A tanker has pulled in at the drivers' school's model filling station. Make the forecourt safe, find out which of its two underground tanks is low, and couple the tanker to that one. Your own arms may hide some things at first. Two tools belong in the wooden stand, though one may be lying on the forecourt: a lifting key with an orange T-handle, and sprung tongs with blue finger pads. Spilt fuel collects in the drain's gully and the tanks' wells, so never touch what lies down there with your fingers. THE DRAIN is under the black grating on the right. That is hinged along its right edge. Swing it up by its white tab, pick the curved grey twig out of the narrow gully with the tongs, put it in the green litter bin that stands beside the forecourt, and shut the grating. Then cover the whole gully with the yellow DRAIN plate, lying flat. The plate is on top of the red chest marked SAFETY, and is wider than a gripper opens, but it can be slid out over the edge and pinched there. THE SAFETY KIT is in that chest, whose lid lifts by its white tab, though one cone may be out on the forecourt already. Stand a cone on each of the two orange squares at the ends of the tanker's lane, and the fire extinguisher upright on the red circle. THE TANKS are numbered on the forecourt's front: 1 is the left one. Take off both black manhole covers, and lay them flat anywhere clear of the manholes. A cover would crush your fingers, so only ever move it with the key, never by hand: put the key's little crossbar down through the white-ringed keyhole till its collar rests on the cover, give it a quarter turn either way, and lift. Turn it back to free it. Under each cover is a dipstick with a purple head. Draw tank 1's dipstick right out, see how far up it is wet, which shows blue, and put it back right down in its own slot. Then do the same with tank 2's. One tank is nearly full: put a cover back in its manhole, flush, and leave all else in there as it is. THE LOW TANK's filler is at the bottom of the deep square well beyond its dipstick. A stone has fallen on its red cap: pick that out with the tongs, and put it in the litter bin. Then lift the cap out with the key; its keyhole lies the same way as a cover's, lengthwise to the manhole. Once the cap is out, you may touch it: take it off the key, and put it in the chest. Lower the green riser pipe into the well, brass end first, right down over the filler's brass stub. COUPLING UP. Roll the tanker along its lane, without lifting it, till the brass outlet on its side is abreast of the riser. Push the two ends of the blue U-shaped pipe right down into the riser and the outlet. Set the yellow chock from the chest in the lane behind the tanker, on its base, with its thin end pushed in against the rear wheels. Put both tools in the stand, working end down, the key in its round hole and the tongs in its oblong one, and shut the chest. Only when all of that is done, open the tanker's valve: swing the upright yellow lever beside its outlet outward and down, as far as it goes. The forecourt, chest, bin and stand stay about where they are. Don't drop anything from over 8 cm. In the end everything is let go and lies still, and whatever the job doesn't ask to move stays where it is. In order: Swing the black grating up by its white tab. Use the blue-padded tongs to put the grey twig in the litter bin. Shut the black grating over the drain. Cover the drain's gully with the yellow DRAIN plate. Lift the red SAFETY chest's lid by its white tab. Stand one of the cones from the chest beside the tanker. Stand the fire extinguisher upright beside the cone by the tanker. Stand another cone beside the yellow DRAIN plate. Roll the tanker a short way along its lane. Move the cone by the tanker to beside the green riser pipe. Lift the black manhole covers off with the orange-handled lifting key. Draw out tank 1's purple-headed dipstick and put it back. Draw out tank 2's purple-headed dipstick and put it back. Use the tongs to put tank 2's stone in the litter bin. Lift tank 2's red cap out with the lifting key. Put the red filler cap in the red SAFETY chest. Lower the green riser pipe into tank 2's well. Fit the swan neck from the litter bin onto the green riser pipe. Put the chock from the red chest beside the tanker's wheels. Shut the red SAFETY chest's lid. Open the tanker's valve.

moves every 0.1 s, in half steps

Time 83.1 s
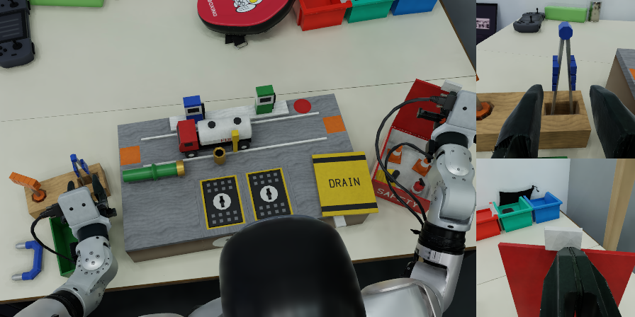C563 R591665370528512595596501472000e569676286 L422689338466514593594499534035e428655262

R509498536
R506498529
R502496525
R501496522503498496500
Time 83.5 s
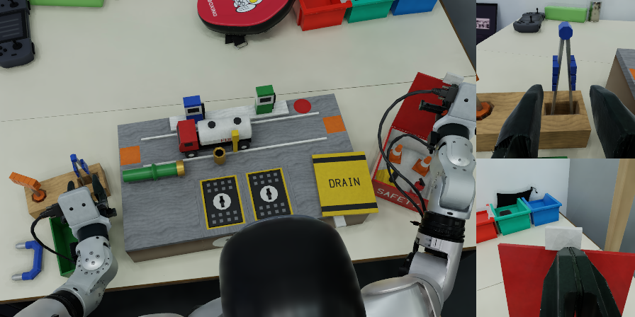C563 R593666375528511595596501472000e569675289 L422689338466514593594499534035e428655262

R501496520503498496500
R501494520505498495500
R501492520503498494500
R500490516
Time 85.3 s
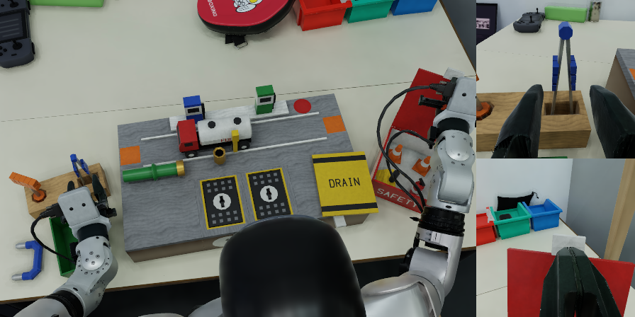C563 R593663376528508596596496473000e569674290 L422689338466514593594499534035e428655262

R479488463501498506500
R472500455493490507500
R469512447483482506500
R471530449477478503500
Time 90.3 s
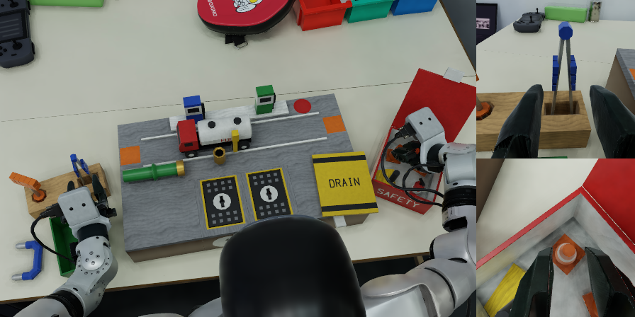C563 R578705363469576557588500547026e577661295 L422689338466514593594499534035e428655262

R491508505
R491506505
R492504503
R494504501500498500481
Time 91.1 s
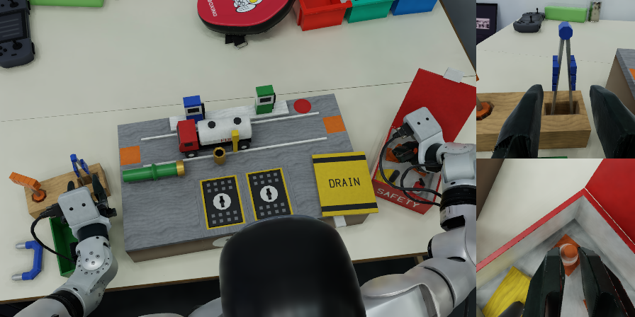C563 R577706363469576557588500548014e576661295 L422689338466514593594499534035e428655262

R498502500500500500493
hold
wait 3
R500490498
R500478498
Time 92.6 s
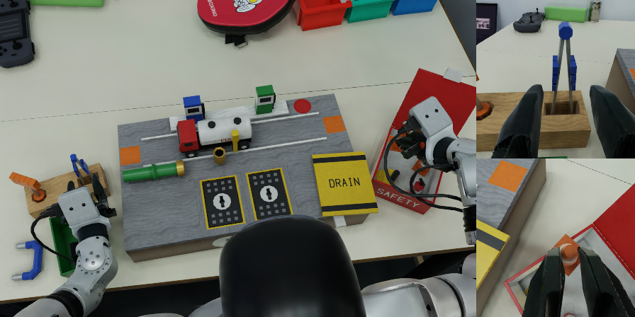C563 R569684358466568565585493552014e583657285 L422689338466514593594499534035e428655262

R422454495517496507490
R422468493513496506490
R422474495514496504490
R434480496512496504490
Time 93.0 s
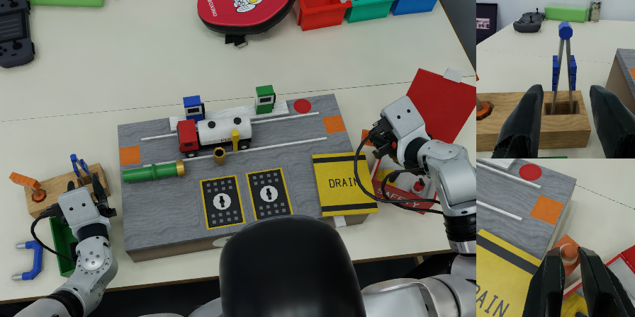C563 R557680357464562569584490553014e581661286 L422689338466514593594499534035e428655262

R437482501514496502490
R431484502514496502490
R419488502514492502490
R421492502512492502490
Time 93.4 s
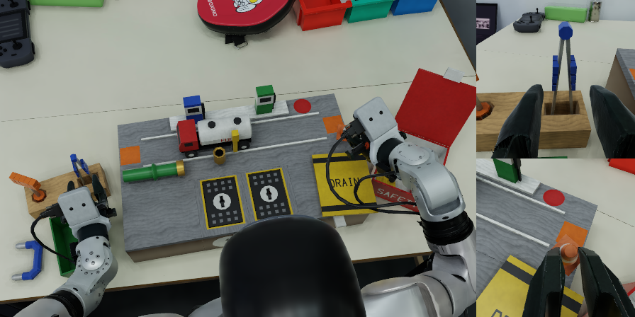C563 R544677358461555574583486554014e576666290 L422689338466514593594499534035e428655262

R429498504508488499490
R435500504505486497490
R445502506497488495490
R446502508490490497490
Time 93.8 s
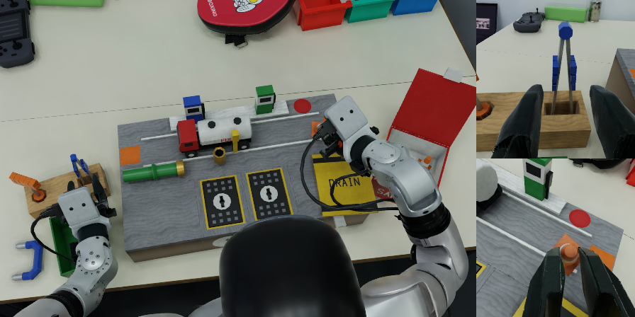C563 R532676359456554572578483560014e571668295 L422689338466514593594499534035e428655262

R454508507484492496490
R457514506482492495490
R459514504480494497490
R461514504480494497490
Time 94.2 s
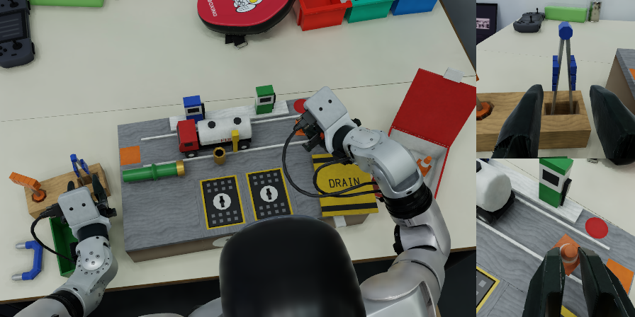C563 R525677361456561566576486564014e566665303 L422689338466514593594499534035e428655262

R463514505480494497490e479474533
R465514507480494497490e483472530
R463514507480492499490
R464514511482494501490
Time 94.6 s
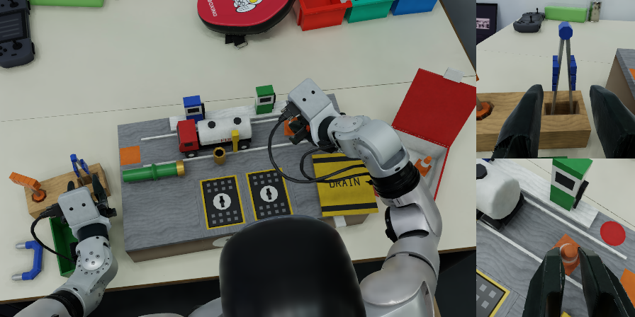C563 R520680363457569558574490567014e562661308 L422689338466514593594499534035e428655262

R466516511482492501490
R468514513482494501490
R477516519484494500490
R483516520488496498490e489468519
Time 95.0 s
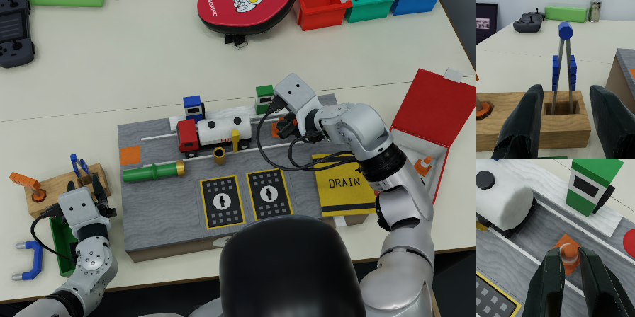C563 R515683365454575548571498570014e558657312 L422689338466514593594499534035e428655262

R493512521492498497490
R492510511
R492508503
R490502501
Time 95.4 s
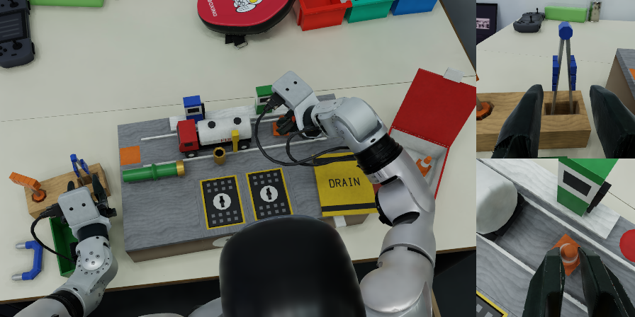C563 R515686367457577547571497570014e558655313 L422689338466514593594499534035e428655262

R490504501
R492508501
R492506501
R494500501
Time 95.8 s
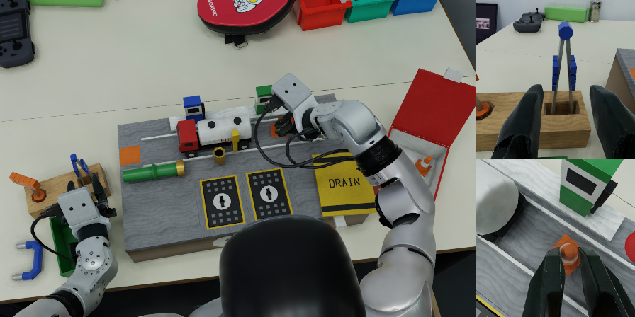C563 R515687367455576547571498571014e558655313 L422689338466514593594499534035e428655262

R494500499
R496500497498500502514
R496500497498500502509
R496500499500500502506
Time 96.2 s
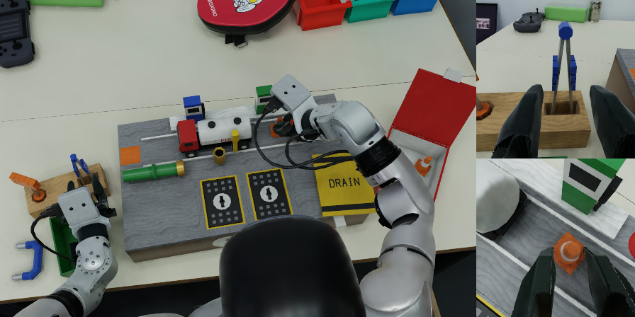C563 R515688367456577546571499571023e558656313 L422689338466514593594499534035e428655262

R496496501
R496494501
R496494501
R498494502
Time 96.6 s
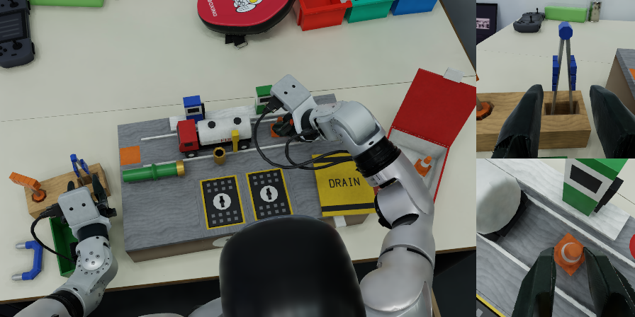C563 R514688367455577546571499571023e558656313 L422689338466514593594499534035e428655262

hold
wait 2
R512476488
R524456473
R546456460496498499500
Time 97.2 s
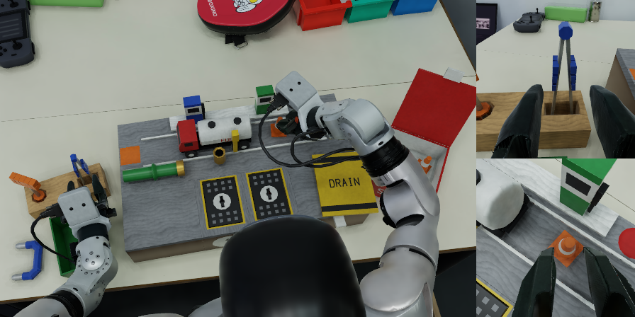C563 R517683365455576547571498571023e561655312 L422689338466514593594499534035e428655262

R561470456494496497500
R560484462494496497500
R558494464494494499500
R564500467494494499500e561468456
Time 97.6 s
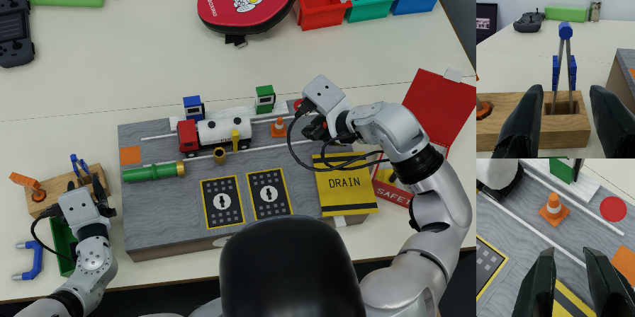C563 R529679359456578545570498572023e570651307 L422689338466514593594499534035e428655262

R565502469496496497500e560464452
R560508466494492499505
R562514465492492499505
R558510476494496499500
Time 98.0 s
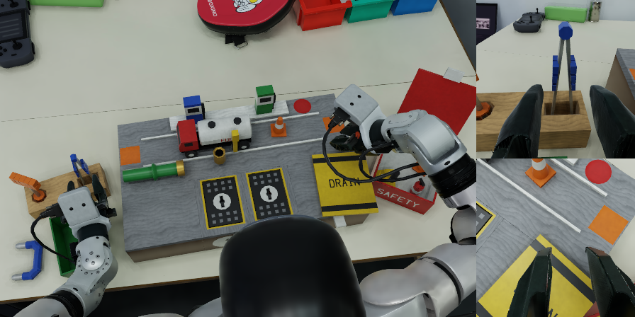C563 R541680354456579541568499574027e580645298 L422689338466514593594499534035e428655262

R563510483499496496500
R573512483499496494500
R564510489499500492500
R558506492501498494500
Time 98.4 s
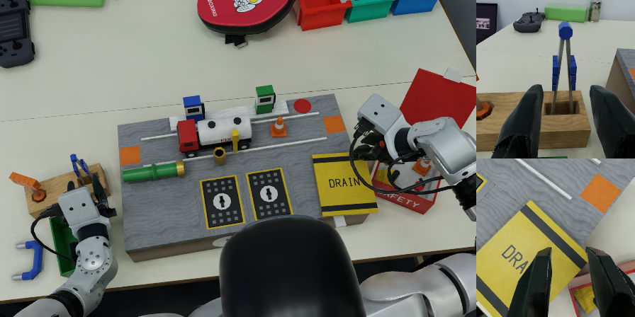C563 R550681350455581538565500576027e584641292 L422689338466514593594499534035e428655262

R564510489499498494500
R581514486497500492500
R573512486497498492500
R570512490499498492500
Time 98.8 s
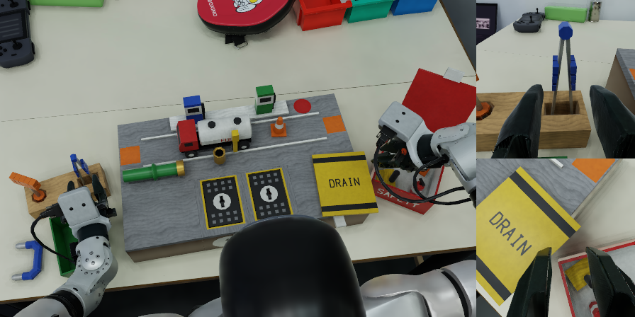C563 R558683347455582536563501578027e585639287 L422689338466514593594499534035e428655262

R568514490499498490500
R564514489498498490500
R562512489498498490500
R560514489496498489500
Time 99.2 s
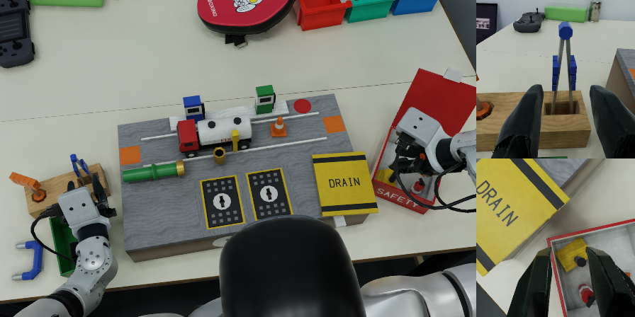C563 R567685345456584533560500580027e586637285 L422689338466514593594499534035e428655262

R561516487496498489500
R556516488494500487500
R555518486494500489500
R552518488494500489500
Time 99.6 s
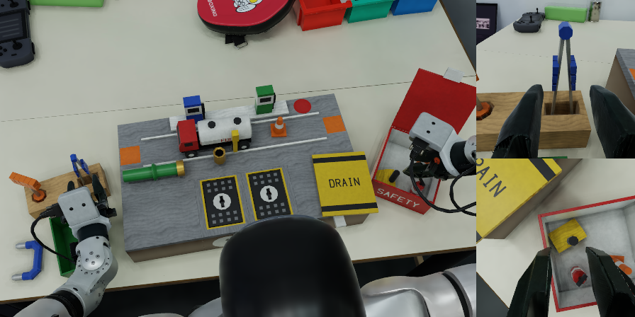C563 R574687344458586530557499582027e586638285 L422689338466514593594499534035e428655262

R550518487496498489500
R550520487494498489500
R548520487494498489500
R551522485494500489500
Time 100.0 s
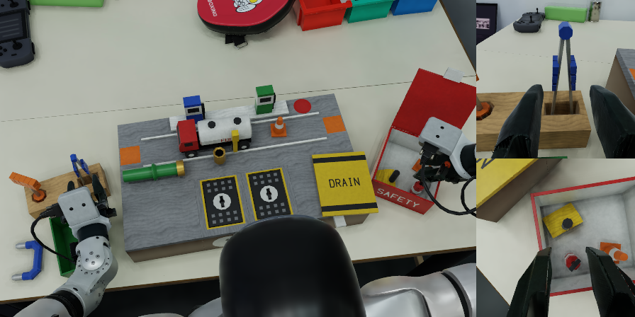C563 R579689342460587527554499584027e586640286 L422689338466514593594499534035e428655262

R549522485494500489500
R538516487495500491500
R534516489493502491500
R532516491493500491500
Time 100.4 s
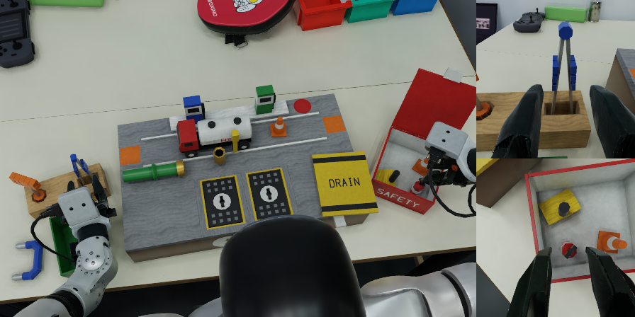C563 R583691342461589525553499585027e586641286 L422689338466514593594499534035e428655262

R532520489493502491500
R532516489495502491500
R526516490495502493500
R524520489493502493500
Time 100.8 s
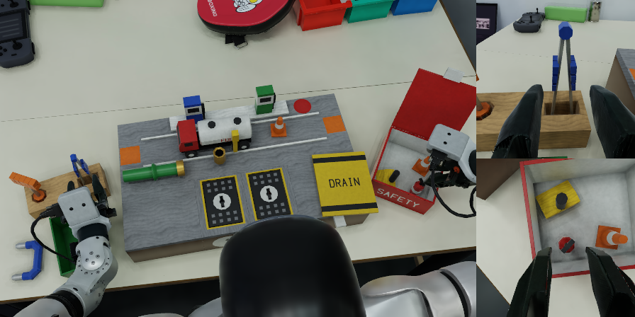C563 R584693342462589524551499586027e585643288 L422689338466514593594499534035e428655262

R522522491493502491500
R522520491495502491500
R520514491495502493500
R520508491497502493500
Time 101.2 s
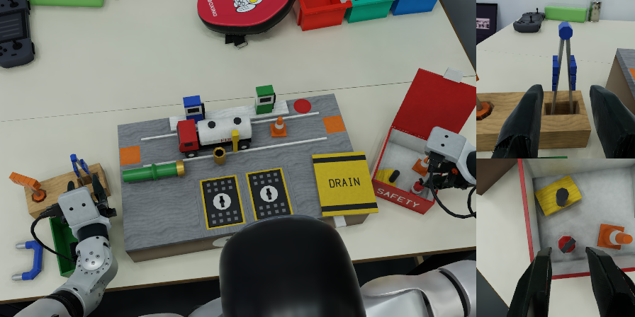C563 R585695342463590523550499586027e585644288 L422689338466514593594499534035e428655262

R520506491495504493500
R518506490497504495500
R520506491495504495500
R513504492
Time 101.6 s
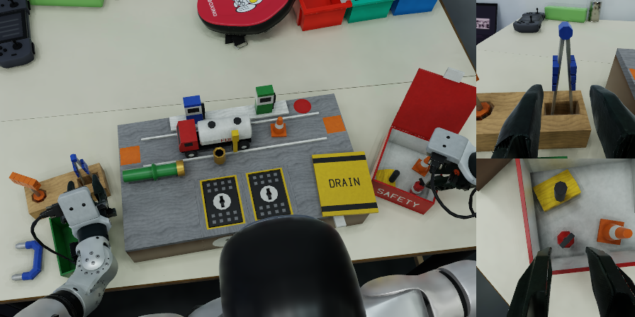C563 R586696341464591522551499586027e585644288 L422689338466514593594499534035e428655262

R509504493
R503502496
R504500499
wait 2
R497512504
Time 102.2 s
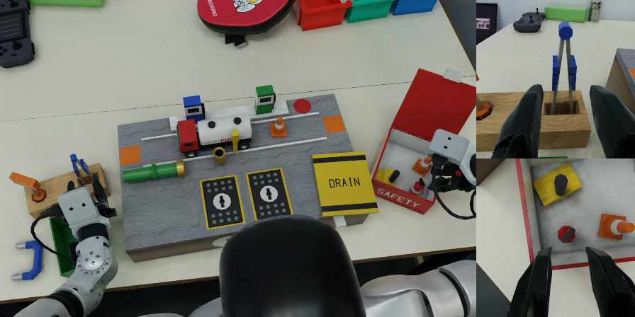C563 R587697340465591521552500586027e585644289 L422689338466514593594499534036e428655262

R493524505
R491524507
R491522507
R491520507
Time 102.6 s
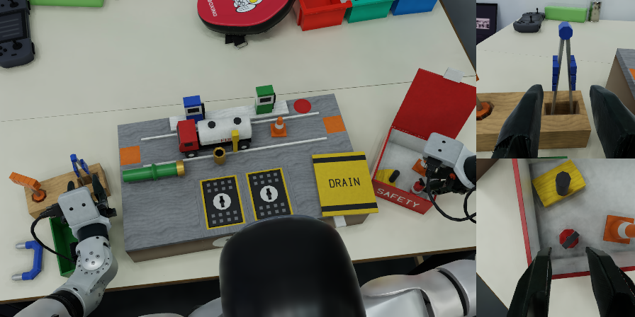C563 R586700341465592520552501586027e584646289 L422689338466514593594499534036e428655262

R491518507
R491516507
R491516507
R491516507
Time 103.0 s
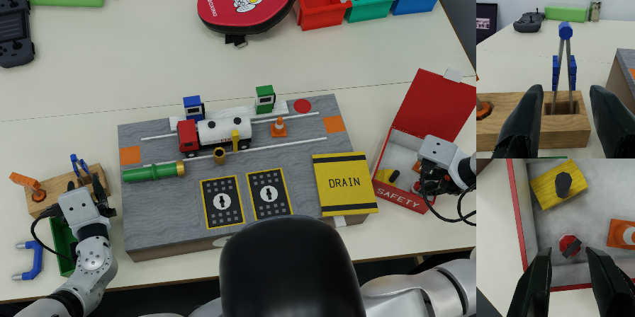C563 R585703341465592520552501586027e584648290 L422689338466514593594499534036e428655262

R493512505
R493508505
R493508505
R491506505
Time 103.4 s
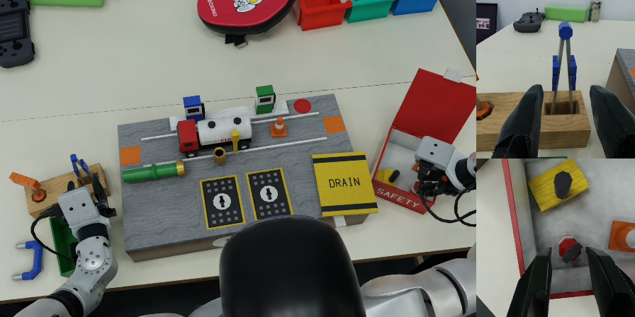C563 R585705342465592520552501586027e583649290 L422689338466514593594499534036e428655262

R493504503
R493502503502500500480
R495502503502500500480
R496502501502500500489
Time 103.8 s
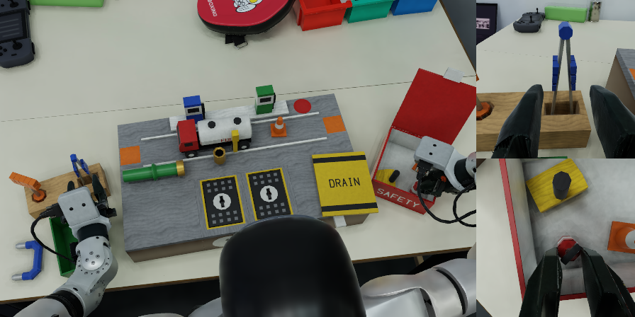C563 R585705342466592521552500586017e583649290 L422689338466514593594499534036e428655262

R496502501500500502491
R496502501500500502491
R496502501500500502491
hold
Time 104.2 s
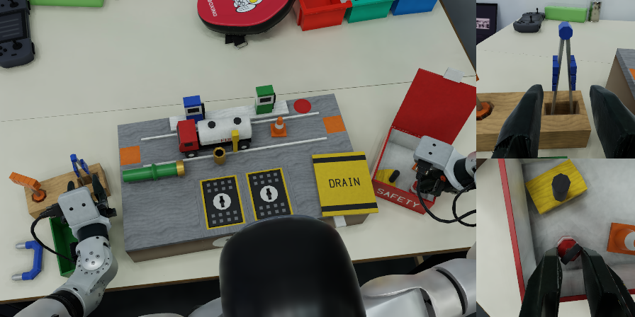C563 R584705342466592521552500585017e583649290 L422689338466514593594499534036e428655262

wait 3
R498488500
R498476500
R491438505502504500490
R484404514504508503490
R448396535505510507490
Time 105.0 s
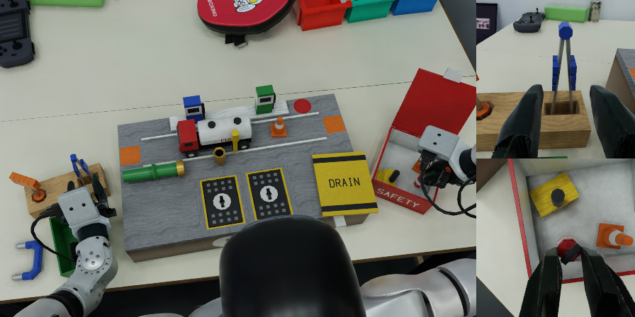C563 R583695344467592522554498584017e584644290 L422689338466514593594499534036e428655262

R426406550505512507490
R422432547503514507490
R434454539500514502490
R455474530498512500490
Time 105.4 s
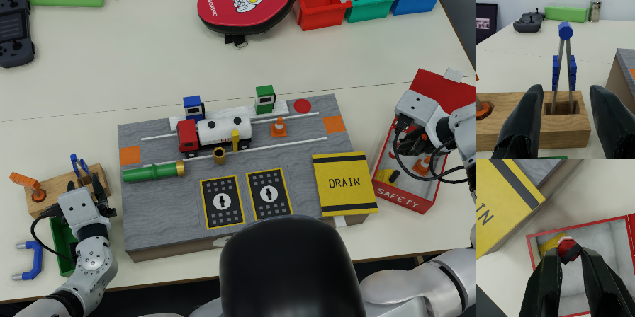C563 R568683352464589526558500581017e582641296 L422689338466514593594499534036e428655262

R457476534500512498490
R454474538502512498490
R465480531502510498490
R467484532501512496490
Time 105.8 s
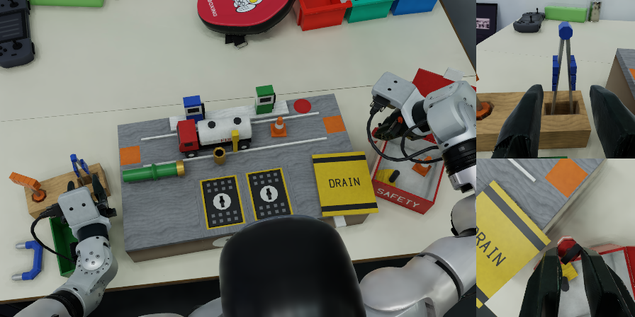C563 R559679358464589528562501578017e577641302 L422689338466514593594499534036e428655262

R462480537503512496490
R451478543504514499490
R458482540504516499490
R462486539504516501490
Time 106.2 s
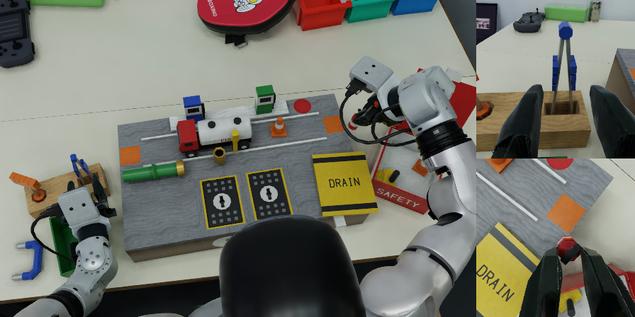C563 R549677364465588531567501574017e570641309 L422689338466514593594499534036e428655262

R464486537504514499490
R469488534504514499490
R469488532506514499490
R475490531506516499490
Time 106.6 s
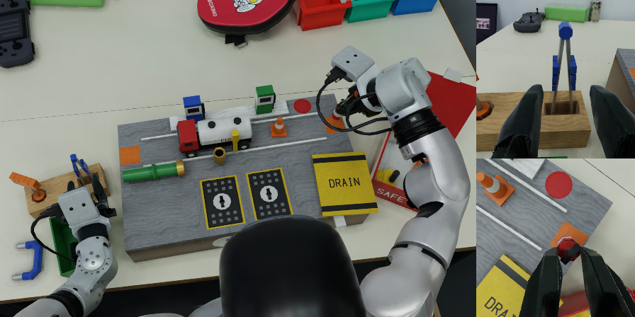C563 R542677369466588534572501569017e563641314 L422689338466514593594499534036e428655262

R471488530506514501490
R475488531508514501490
R478488529508512501490
R478488527508512499490
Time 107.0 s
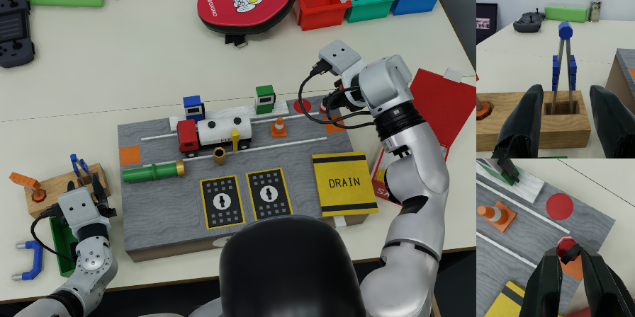C563 R537677373468587537577501564017e557641316 L422689338466514593594499534036e428655262

R478488527506512499490
R478492525506514499490
R482494526508514499490
R478496525508512501490
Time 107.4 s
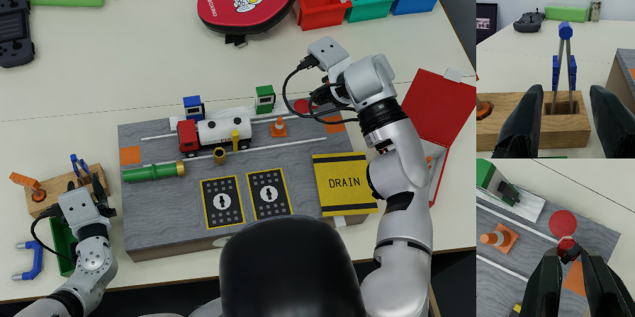C563 R532679377470586541582502558017e551642318 L422689338466514593594499534036e428655262

R480496525508512501490
R489492521508508499490
R491494519508506497490
R491494517508506497490
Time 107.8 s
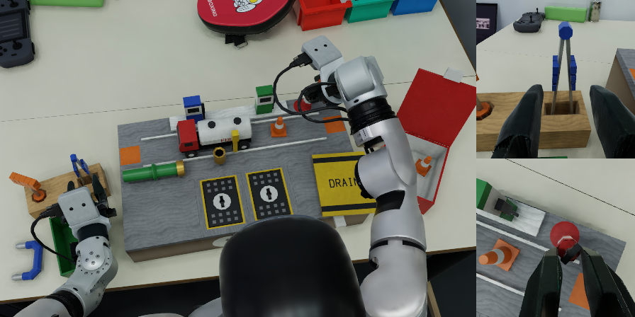C563 R530681379471585543585502553017e548642319 L422689338466514593594499534036e428655262

R487498516506506499490
R494492513506504499490
R496494512506504499490
R496494512508502497490
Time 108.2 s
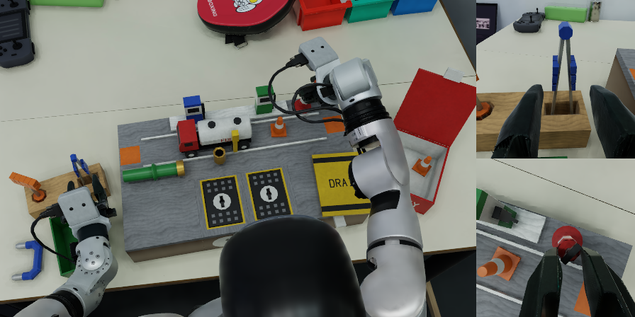C563 R529682380472585545587502550017e546643319 L422689338466514593594499534036e428655262

R494500511508502497490
R491502509506502499490
R491496509506500499490
R493490507
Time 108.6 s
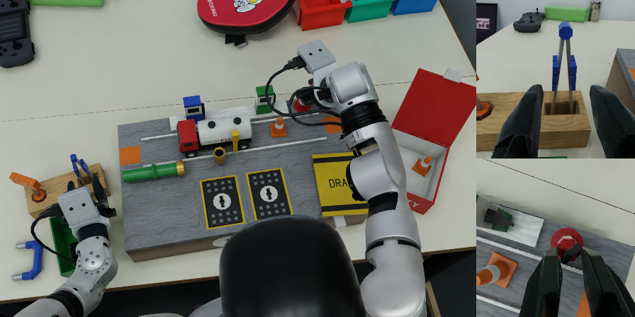C563 R529684381474585546588501548017e545644319 L422689338466514593594499534036e428655262

R495488505
R495488505
R495488505
R493488505
R495488505
R495490503
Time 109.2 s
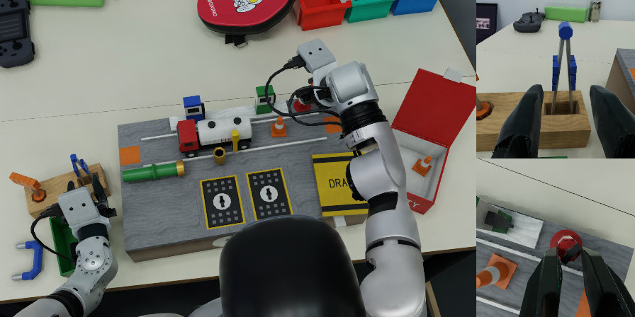C563 R528684381474584547588500548017e545644319 L422689338466514593594499534036e428655262

R496492501
R498496502
hold
hold
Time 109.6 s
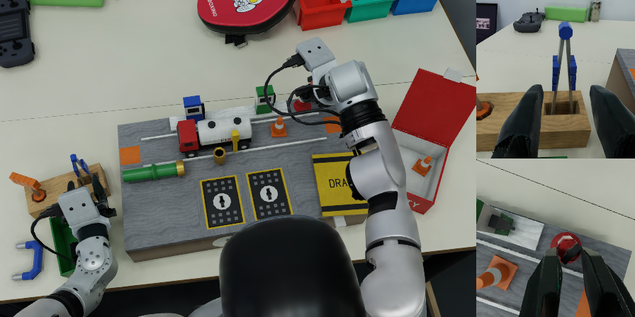C563 R528683381474584548588500548017e545644319 L422689338466514593594499534036e428655262

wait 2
R500506500
R502512500
R502514500
R500518500
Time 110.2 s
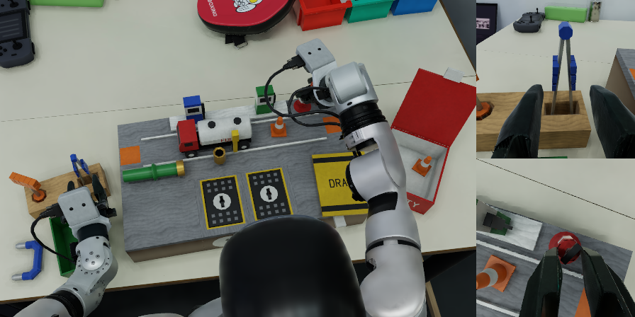C563 R528684382474584548587499549017e545644319 L422689338466514593594499534036e428655262

R498518500
R498514500
R502508498
R502506498498502502514
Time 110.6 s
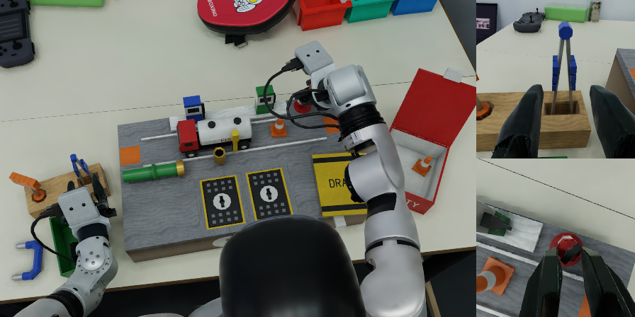C563 R528686382474584548587499549017e545645319 L422689338466514593594499534036e428655262

R502504498498502502506
R502506498
hold
hold
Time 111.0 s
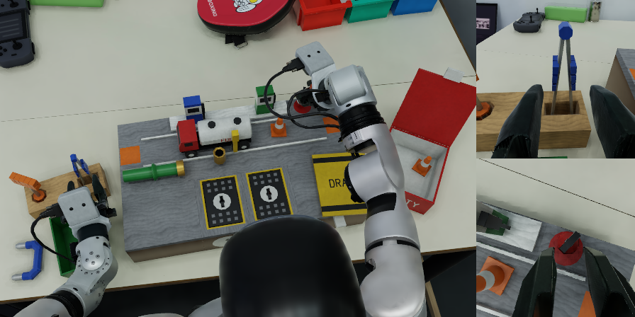C563 R528686382474584548588500548023e545645319 L422689338466514593594499534036e428655262

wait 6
R505486491
R511472483
R512460475
R508458473
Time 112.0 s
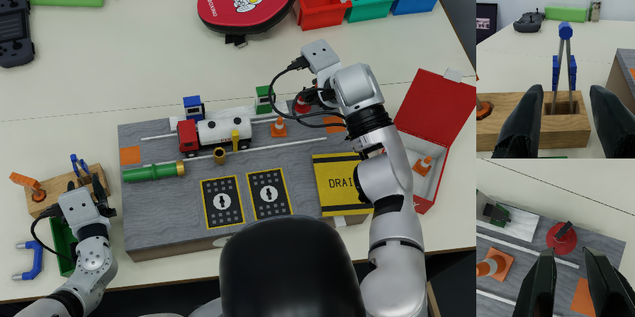C563 R530682379475584548588499548023e549647318 L422689338466514593594499534036e428655262

R510464485516504504500
R516468500531508507500
R532476503541514510500
R550472503545518511500
